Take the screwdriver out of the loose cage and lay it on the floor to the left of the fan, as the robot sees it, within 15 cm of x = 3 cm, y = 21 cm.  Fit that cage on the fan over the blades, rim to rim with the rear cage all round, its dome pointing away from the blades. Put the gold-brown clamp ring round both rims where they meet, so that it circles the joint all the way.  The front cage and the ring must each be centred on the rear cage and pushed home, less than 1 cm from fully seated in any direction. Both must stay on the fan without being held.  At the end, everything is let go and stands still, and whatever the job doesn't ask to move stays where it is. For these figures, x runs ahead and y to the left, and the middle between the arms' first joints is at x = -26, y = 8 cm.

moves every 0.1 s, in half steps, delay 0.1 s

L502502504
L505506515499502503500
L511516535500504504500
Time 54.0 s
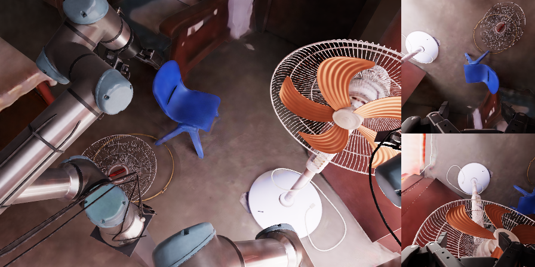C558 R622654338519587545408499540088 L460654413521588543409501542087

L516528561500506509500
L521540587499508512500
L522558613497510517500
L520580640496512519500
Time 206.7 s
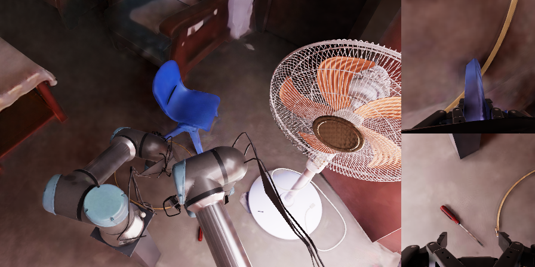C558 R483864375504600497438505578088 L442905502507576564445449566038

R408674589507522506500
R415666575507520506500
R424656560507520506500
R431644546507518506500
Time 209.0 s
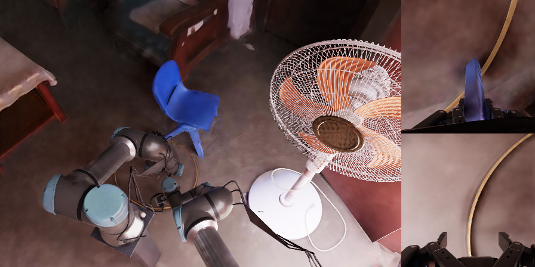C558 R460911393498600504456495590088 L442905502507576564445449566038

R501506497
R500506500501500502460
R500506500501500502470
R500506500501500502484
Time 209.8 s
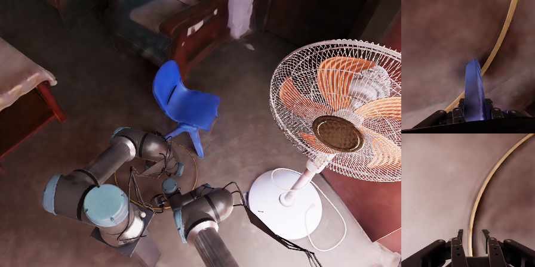C558 R460912392498600504456495590036 L442905502507576564445449566038

R502506499
R502506499
R500508500
R500506500
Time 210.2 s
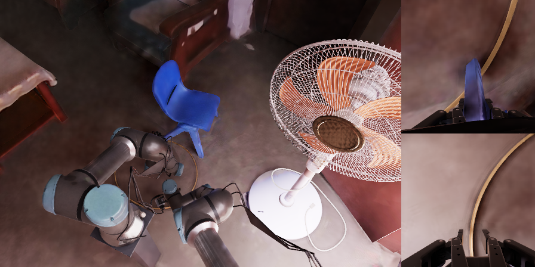C558 R460913392498600505456495590036 L442905502507576564445449566038

R500508500
R502508499
R502508499
R502508499
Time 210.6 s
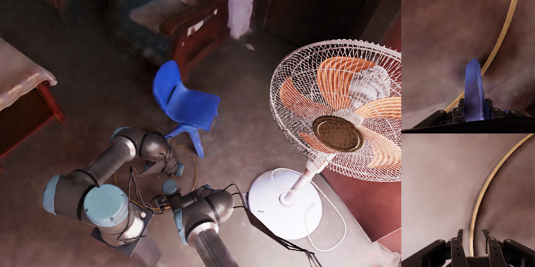C558 R460914392498600505456495590036 L442905502507576564445449566038

R502506499
R502506499
R503506501
R503506501
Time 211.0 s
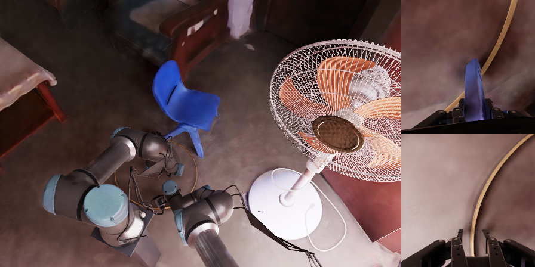C558 R460915391498600505456495590036 L442905502507576564445449566038

R501504502
R501504502
R501504502
R501506502
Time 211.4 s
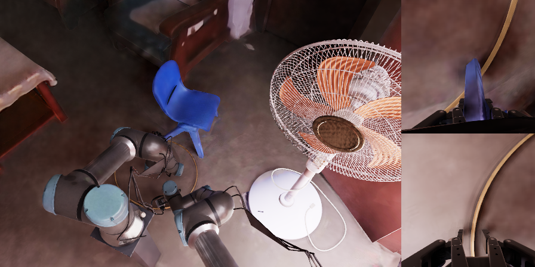C558 R460916391498600505456495590036 L442905502507576564445449566038

R501506502
R501506502
R501506502
R503504501
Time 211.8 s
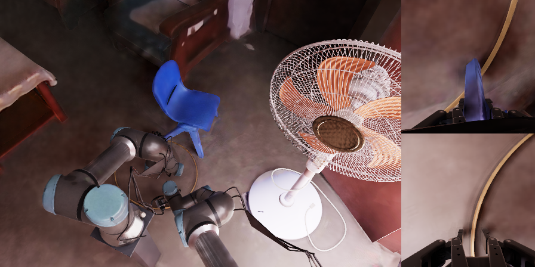C558 R460916391498600505456495590036 L442905502507576564445449566038

hold
hold
hold
R501500502500500500465
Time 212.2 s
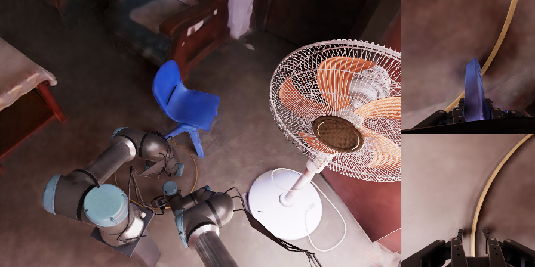C558 R460917391498600505456495590036 L442905502507576564445449566038

R501500502500500500465
R500500500500500500465
hold
R500500500500500500473
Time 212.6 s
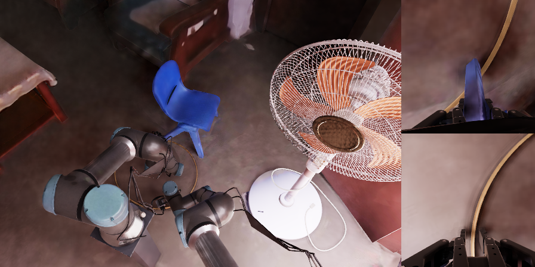C558 R460917391498600505456495590020 L442905502507576564445449566038

R500500500500500500487
hold
hold
hold
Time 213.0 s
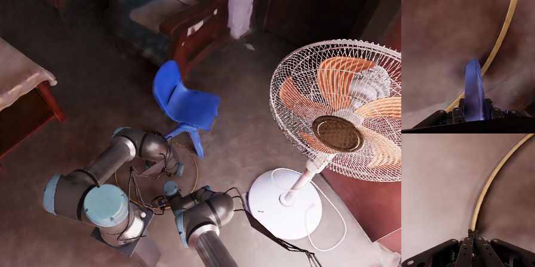C558 R460917391498600505456495590003 L442905502507576564445449566038

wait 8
L501496502
R500498500497500499498 L501492502498500501490
L501490502
L502488504496500502490
R500498500495500498498 L502488504
L502488504496500502490
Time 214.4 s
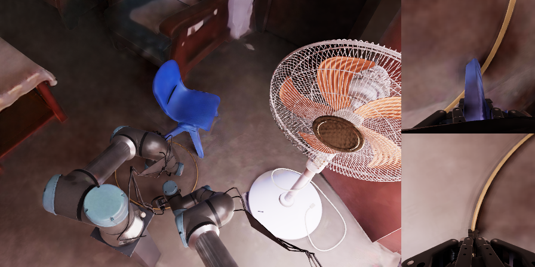C558 R461917391498600504456496590003 L442904502506577563445450567038

L502488504
L502488504
L500488504496500502490
L500488504
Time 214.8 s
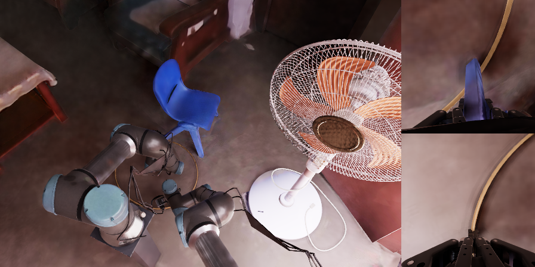C558 R461917391499600502456498590003 L442903502506578562445451567038

R500500500497500499498 L500488504
L500490504
L500490504498500501490
L500490504
